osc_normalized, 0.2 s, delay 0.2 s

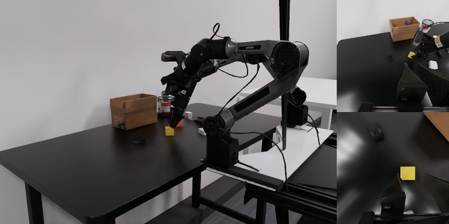R 331 141 49, 25 28 -93, 75 -66 0, 56. L 221 270 217, 73 -17 -66, -22 -97 0, 24. Camera -480 1046 392, 66 -72 -24, -73 -68 1

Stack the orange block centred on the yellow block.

[0.075, -0.151, 0.036, -0.003, 0.002, 0.002, -0.24, 0.000, 0.000, 0.000, 0.000, 0.000, 0.000, 0.51]
